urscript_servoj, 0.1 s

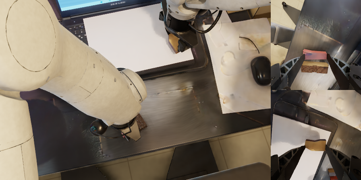R joints 16 -64 -48 -81 -141 -19 -51, 459 -159 84, -1 0 -100, -96 -27 1, 61. L joints 155 98 -116 -112 47 -17 -10, 271 39 25, 0 1 -100, 91 41 0, 67. Camera 102 39 817, 31 -7 -95, -23 -97 0
servoj([0.2727, -1.1256, -0.8444, -1.4141, -2.4566, -0.3322, -0.8948]) # right
rq_move(65) # right
servoj([2.7049, 1.7131, -2.0162, -1.9519, 0.8144, -0.3041, -0.1736]) # left
rq_move(48) # left

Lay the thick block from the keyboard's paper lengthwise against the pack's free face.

servoj([0.2727, -1.1264, -0.8439, -1.4128, -2.4562, -0.3322, -0.8959]) # right
rq_move(99) # right
servoj([2.7057, 1.7113, -2.0134, -1.9401, 0.8654, -0.3098, -0.1461]) # left
rq_move(80) # left
